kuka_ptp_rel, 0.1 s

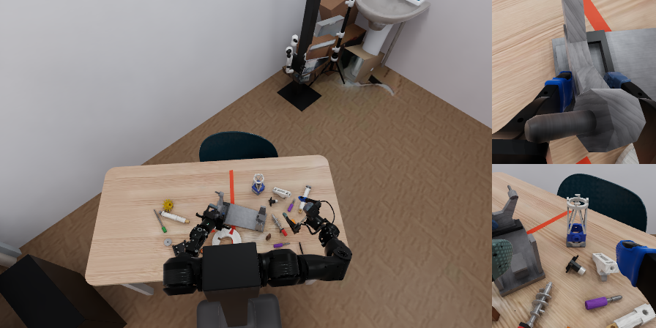R joints 13 67 -48 59 37 34 59, 291 -260 176, 75 64 -18, 65 -76 1, 95. L joints -13 -14 30 62 -16 -8 6, 340 60 43, 72 -38 -58, -47 -88 0, 30. Camera -162 -38 1334, 50 -3 -86, -8 -100 -1

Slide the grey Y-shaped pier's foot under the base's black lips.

L: PTP_REL {A1 0.09, A2 0.24, A3 0.24, A4 0.13, A5 0.06, A6 0.40, A7 0.04}
L: GRIP(30.1)
